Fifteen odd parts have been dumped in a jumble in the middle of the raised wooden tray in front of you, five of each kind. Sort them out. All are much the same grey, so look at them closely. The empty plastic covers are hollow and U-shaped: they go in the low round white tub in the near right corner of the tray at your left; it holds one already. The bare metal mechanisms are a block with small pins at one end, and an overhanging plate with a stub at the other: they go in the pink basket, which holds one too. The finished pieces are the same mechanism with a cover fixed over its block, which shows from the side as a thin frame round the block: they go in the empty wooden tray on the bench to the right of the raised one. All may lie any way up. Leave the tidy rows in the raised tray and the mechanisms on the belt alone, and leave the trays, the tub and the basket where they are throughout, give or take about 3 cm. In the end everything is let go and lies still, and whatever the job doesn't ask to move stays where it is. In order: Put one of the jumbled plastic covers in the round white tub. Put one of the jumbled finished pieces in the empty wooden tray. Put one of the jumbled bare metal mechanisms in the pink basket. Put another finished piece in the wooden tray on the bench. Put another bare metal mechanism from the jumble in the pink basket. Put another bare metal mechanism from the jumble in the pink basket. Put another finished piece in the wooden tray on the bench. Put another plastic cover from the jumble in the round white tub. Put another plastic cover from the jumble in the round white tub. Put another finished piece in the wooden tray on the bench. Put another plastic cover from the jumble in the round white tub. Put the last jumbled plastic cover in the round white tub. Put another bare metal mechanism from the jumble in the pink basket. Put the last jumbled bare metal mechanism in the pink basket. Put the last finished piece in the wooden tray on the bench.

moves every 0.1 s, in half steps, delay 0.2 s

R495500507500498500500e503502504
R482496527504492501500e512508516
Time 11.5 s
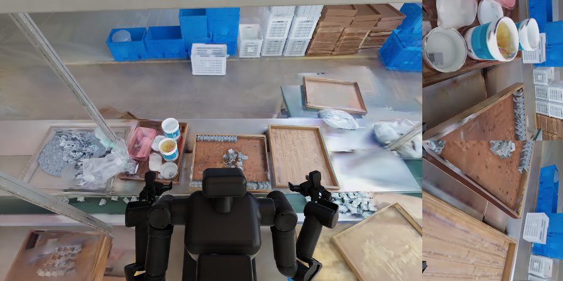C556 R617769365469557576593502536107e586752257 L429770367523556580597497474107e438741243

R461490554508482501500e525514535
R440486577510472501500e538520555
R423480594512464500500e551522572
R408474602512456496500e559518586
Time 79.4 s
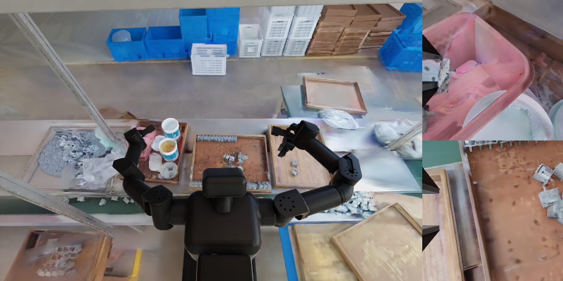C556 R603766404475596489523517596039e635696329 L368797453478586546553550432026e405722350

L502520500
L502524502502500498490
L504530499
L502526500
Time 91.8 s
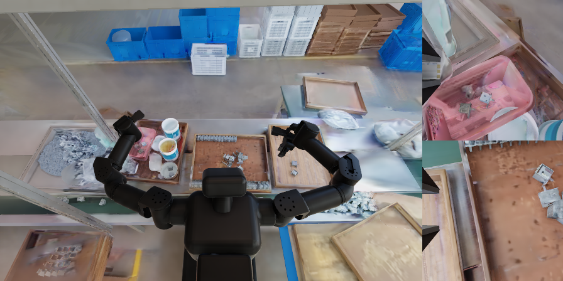C556 R603766404475596489523517596039e635696329 L364757438471589536570545445021e390707338

L499532496
L499530496498496500490
L497530496
L500522500500496502490
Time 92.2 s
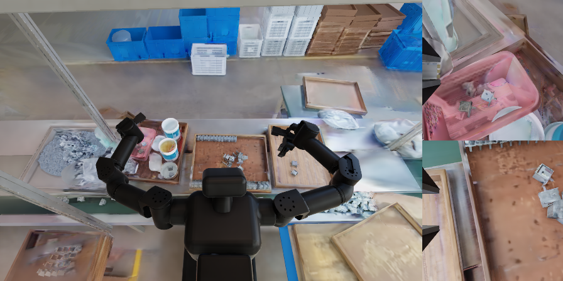C556 R603766404475596489523517596039e635696329 L364763437469589534572546447021e391709339

L498522498
L500526498498496500490
L497530496
L499530496498496502490
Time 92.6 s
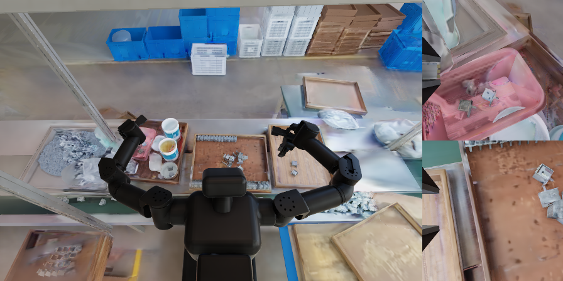C556 R603766404475596489523517596039e635696329 L364768437467588533573546449021e393711340

L497530496498494502490
L500530498
L497530496498496500490
L497524496
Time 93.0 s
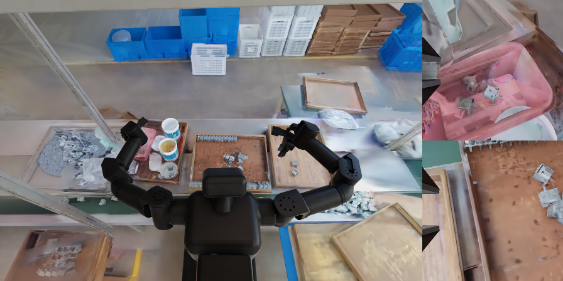C556 R603766404475596489523517596039e635696329 L363774436465588531573547451021e394714342

L500524498498496500490
L498526498
L499530496498496502490
L497528496
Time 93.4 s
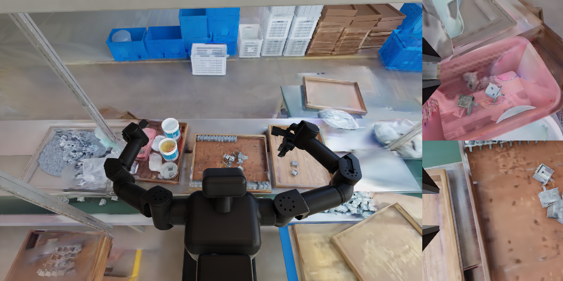C556 R603766404475596489523517596039e635696329 L363779436464589530574546452021e396716343

L500530498498496500490
L497530496498494500490
L500530498
L500522498498496502490
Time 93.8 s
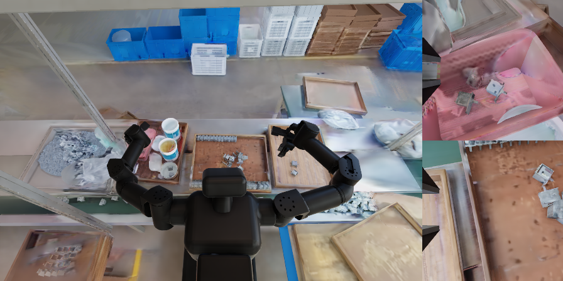C556 R603766404475596489523517596039e635696329 L363785435462588527575547453021e398718344

L497522496
L498526498500496502490
L495530495498494500490
L499530496
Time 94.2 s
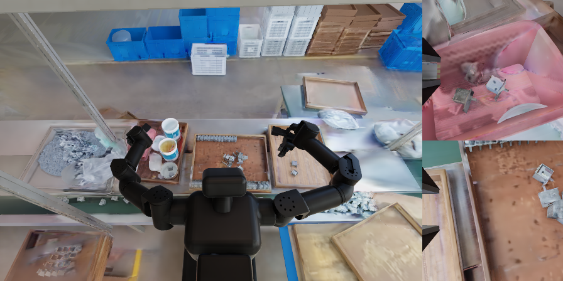C556 R603766404475596489523517596039e635696329 L362790435460588526576548455021e401721346

L498528498498496502490
L497530496
L500530498498496502490
L497522496
